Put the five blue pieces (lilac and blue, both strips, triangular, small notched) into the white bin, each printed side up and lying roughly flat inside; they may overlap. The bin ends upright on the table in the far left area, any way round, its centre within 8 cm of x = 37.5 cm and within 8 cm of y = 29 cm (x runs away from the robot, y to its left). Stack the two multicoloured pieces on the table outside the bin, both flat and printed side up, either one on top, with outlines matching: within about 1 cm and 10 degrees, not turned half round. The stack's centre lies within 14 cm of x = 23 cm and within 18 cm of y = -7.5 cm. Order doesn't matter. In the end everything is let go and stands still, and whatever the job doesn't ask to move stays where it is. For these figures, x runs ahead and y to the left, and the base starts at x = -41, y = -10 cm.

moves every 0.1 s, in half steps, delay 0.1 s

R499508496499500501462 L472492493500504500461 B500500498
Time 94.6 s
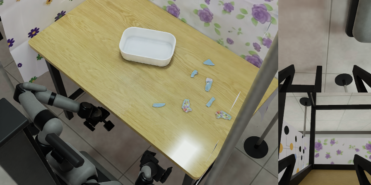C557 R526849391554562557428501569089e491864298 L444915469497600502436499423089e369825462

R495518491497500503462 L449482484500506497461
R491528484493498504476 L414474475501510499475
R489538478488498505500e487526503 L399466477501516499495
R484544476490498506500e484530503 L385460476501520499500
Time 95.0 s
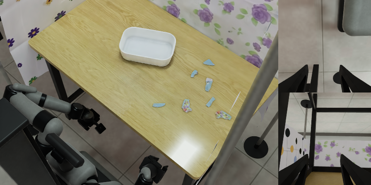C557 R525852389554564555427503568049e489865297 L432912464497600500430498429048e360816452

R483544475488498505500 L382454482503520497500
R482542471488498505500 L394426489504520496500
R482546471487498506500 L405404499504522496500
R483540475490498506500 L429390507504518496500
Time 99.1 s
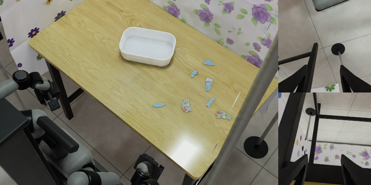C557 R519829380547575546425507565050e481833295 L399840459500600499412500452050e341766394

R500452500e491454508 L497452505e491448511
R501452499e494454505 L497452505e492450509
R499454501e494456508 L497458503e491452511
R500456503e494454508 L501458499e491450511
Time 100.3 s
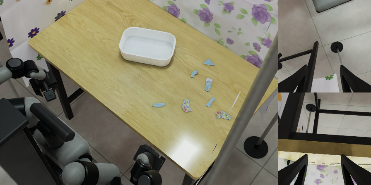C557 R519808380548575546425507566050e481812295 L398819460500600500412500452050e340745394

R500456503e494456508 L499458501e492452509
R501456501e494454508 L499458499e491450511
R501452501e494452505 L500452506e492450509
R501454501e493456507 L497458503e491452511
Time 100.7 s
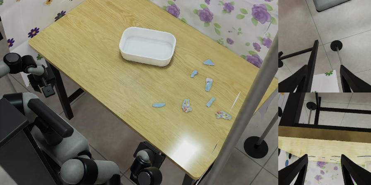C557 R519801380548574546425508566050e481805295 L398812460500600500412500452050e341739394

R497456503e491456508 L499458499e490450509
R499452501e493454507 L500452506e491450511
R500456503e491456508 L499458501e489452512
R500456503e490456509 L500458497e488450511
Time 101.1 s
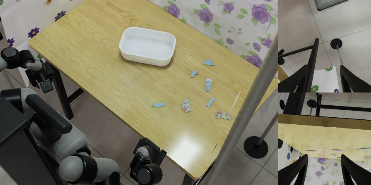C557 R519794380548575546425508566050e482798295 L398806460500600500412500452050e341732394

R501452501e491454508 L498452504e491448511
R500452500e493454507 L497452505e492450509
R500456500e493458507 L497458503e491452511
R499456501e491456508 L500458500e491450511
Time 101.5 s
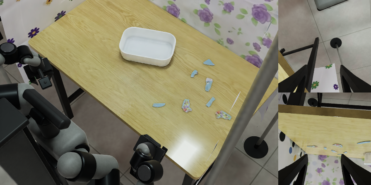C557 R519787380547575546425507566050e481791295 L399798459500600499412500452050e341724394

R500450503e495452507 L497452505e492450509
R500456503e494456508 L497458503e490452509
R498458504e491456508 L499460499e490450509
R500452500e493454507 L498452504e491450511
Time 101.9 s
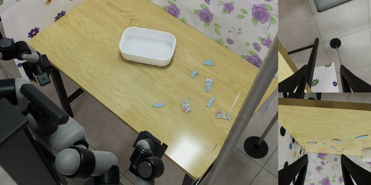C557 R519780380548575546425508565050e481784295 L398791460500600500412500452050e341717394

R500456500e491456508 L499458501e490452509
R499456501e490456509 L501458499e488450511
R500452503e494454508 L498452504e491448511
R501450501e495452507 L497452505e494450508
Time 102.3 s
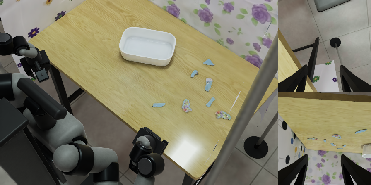C557 R519773380547575546425507565050e481777295 L398784460500600500412500452050e340710394

R501456501e494456508 L497458503e491452508
R500468500e491468508 L501470499e491462511
R501478501e493478507 L500478506e492476509
R501490501e494490505 L497492505e491488508
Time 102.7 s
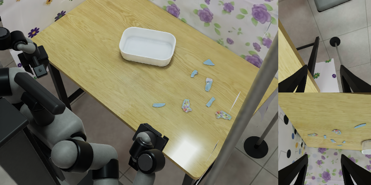C557 R519767380547575547425507565050e481772295 L399779459500600499412500453050e340705394

R501494501e495494507 L498496504e491494508
R500494500e495496507 L497496505e491494508
R500494500e495496507 L497496505e492494509
R500496500 L497498503e492494509
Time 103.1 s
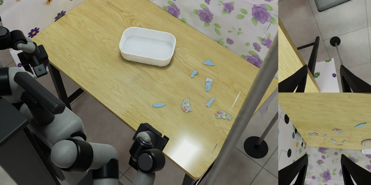C557 R519767380548575546425507566050e481771295 L398778459500600500412500452050e340705394

Le492494509
Le492492509
Le492492509
Le492494509
Le492494509
Le492492509
Le492492509
Le492494509
Le492494509
Le492494509
Le492492509
Le492492509
B504502500
B509504500
B513505500
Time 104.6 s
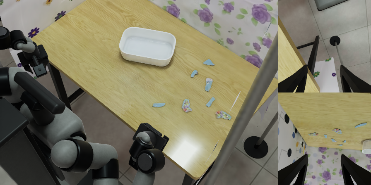C557 R519767380548575546425507566050e481771296 L398778460500600500412500452050e341705395

B517507499
B518508499
B518508499
B518508499
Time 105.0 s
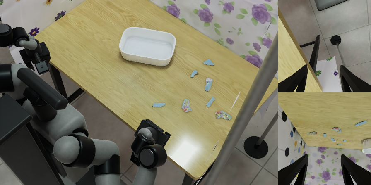C557 R521767384548575546425507566050e483771299 L400778464500600500412500452050e342705398

B518508500
B518507500
B518507499
B517507499
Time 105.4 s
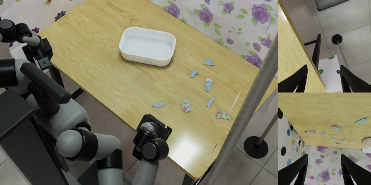C557 R523767389548575546425507566050e484771304 L402778469500600500412500452050e344705404

B517508500
B517508500
B518508499
B518508499
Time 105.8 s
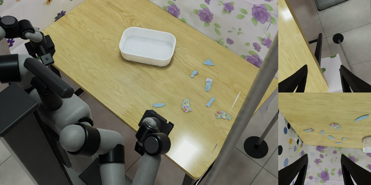C557 R524767394548575546425507566050e486771309 L403778474500600500412500452050e346705408

B518508499
B518508499
B518508499
B518507500
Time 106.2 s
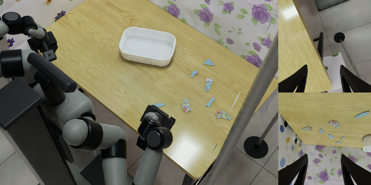C557 R526767398548575546425507566050e487771313 L405778478500600500412500453050e347705412

B517507500
B517507499
B517508499
B518508500
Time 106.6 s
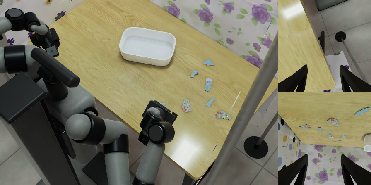C557 R528767403548575546425507566050e489771318 L407778483500600500412500453050e349705418

B518508500
B518508499
B518508499
B518508499
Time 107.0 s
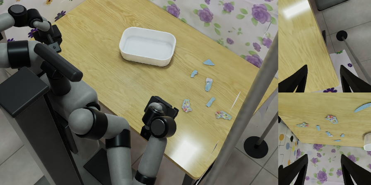C557 R529767407548575546425507566050e491771323 L409778488500600500412500453050e351705422

B518508499
B518507500
B517507500
B517507499
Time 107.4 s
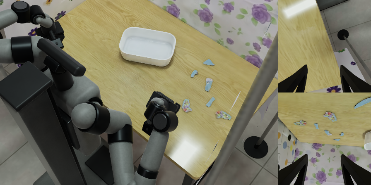C557 R531767411548575546425507566050e492771327 L410778492500600500412500453050e352705426

B517508499
B518508499
B518508499
B518508500
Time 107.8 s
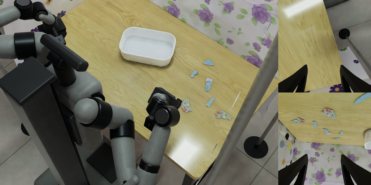C557 R533767416548575546425507566050e494771332 L412778497500600500412500453050e354705432

B518508500
B517508499
B518508499
B517507499
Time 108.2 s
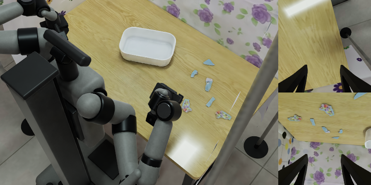C557 R534767421548575546425507566050e496771336 L414778502500600500412500453050e356705436

B518507499
B518507499
B518508500
B518508500
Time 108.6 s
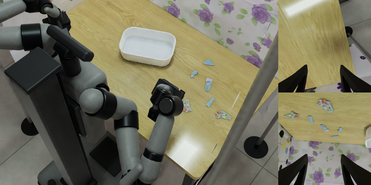C557 R536767425548575546425507566050e497771341 L416778506500600500412500453050e357705441

B518508499
B513506499
B508504500
hold
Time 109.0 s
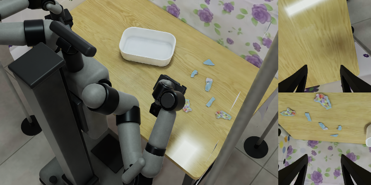C557 R537767429548575546425507566050e498771345 L417778510500600500412500453050e359705445

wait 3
R501496501e504496502
R504496504501500501500e507496502
R507494507504500504500e511498503
R512492511508502509500e514500506
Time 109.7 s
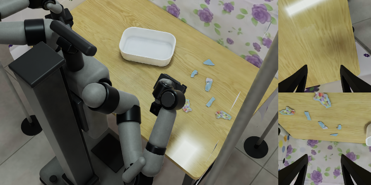C557 R538767430547575547425506566050e500771346 L417778510500600500412500453050e359705445

R521486514511504509500e518500508
R523484517514506512500e522502510
R523482522515506516500e528502513
R527480524516506518500e529502514
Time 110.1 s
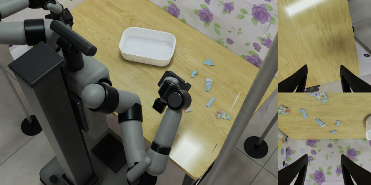C557 R541765433543574551427496568050e503772347 L417778510500600500412500453050e359705445

R533478524518506516500e532500517
R537476529517508519500e534500520
R536474534517508522500e539500522
R538474536519506524500e540498523
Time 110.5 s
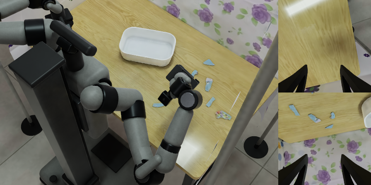C557 R547762438535574558431478569050e509773350 L417778510500600500412500453050e359705445

R541476536517508522500e540496523
R542476540517508525500e541494528
R542474546517506528500e545492529
R541474549516508529500e547488531
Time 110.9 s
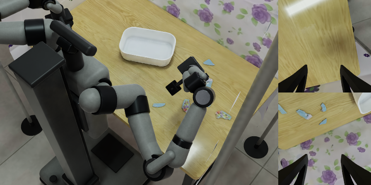C557 R555758446525572565441458569050e517773355 L417778510500600500412500453050e359705445

R538476552513508529500e545484532
R537480556511506530500e545480532
R538482557508506530500e545478535
R534484558506506530500e543474536
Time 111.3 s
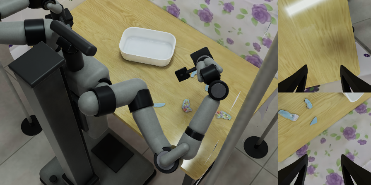C557 R563756458510571570458439567050e527770363 L417778510500600500412500453050e359705445

R531488561503508530500e541472536
R528492561500508530500e539468535
R522496563499508528500e536464534
R520500560494508527500e532460533
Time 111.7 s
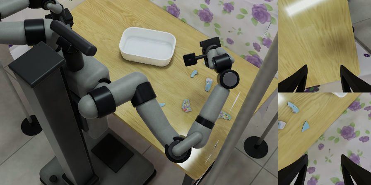C557 R567756469499572570474432569050e534766369 L417778510500600500412500453050e359705445

R515508559490508525500e531458531
R513512556488510522500e528456531
R509516551486512521500e524454530
R505522544484512518500e521452527
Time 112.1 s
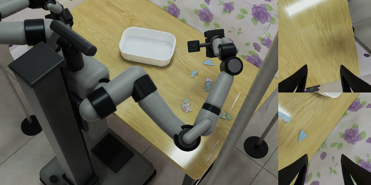C557 R569761482488577563492436576050e540757376 L417778510500600500412500453050e359705445

R505528538479512516500e517452525
R503532533478514514500e514450525
R503532524478516512500e512450522
R503536516478514509500e506450519
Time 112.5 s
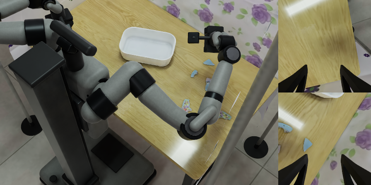C557 R569770489483584552507449586050e543748381 L417778510500600500412500453050e359705445

R507542505476516506500e505450517
R509542498474518502500e502452514
R508540490476516500500e499452511
R514540482475516499500e498454510
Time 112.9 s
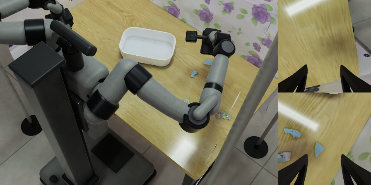C557 R568780489484591537517466592050e544740385 L417778510500600500412500453050e359705445

R518540473475518496500e495456507
R517536468476518495500e494458505
R516532464478516493500e493460504
R522530459479516492500e491462502
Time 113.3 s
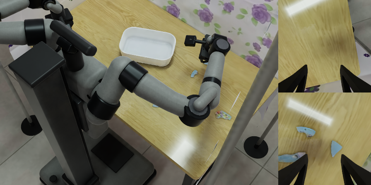C557 R570789484488596523526480595050e543733386 L417778510500600500412500453050e359705445

R523526457481516491500e490464501
R523524457482516492500e490468501
R523520457482514492500e492472500
R523516460485512492500e492476500
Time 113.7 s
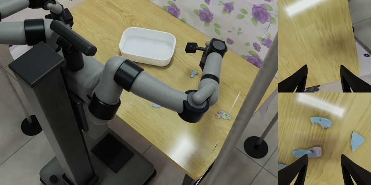C557 R573796474495599509536494593050e541726386 L417778510500600500412500453050e359705445

R519512464488510492500e493478498
R517510468490510492500e493482498
R516508472492508494500e494486497
R515504478493506495500e496488498
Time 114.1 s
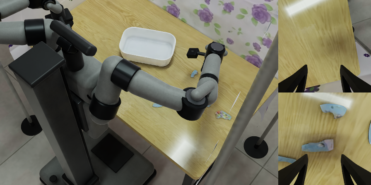C557 R575798468499600502540499591050e540723386 L417778510500600500412500453050e359705445

R512504484494506497500e497492500
R508502490e499494499
R503500494
R502502493
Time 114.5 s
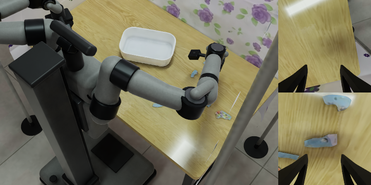C557 R577798467500600500542500591050e540722386 L417778510500600500412500453050e359705445

R502504493
R500504494
hold
hold
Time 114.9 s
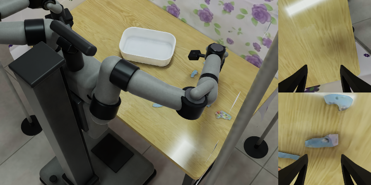C557 R577799466500600500543500590050e540722386 L417778510500600500412500453050e359705445

hold
R502516496501500499540
R502534490501500499540
R501546489500500500525
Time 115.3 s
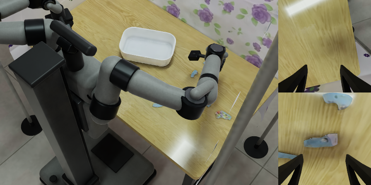C557 R577801466501600501542499591084e540723386 L417778510500600500412500453050e359705445

R499550487499500501506
R500538494
R496528501
R494516505
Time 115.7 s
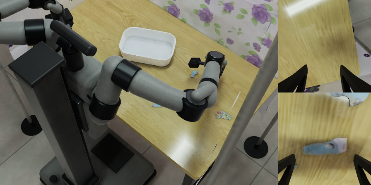C557 R578808464501600500543500590089e540726386 L417778510500600500412500453050e359705445

R497512503
R499510501
R499510501
R496510504
